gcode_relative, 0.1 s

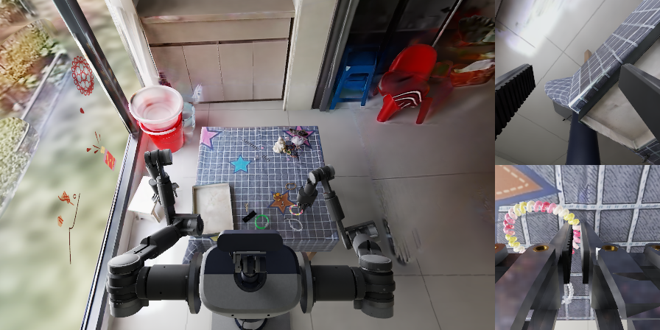R 456 -283 30, -1 0 -100, 0 -100 0, 7. L 446 413 159, -9 -1 -100, 66 -75 -5, 74. Camera -157 -2 1401, 55 1 -84, 0 -100 -1

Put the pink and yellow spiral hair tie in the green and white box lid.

T1 G91 G1 X-1.4 Y1.3 Z-1.5 A0.2 B0.1 C0.0 S0.0
T2 G91 G1 X0.0 Y0.0 Z0.0 A0.0 B0.0 C0.0 S73.4
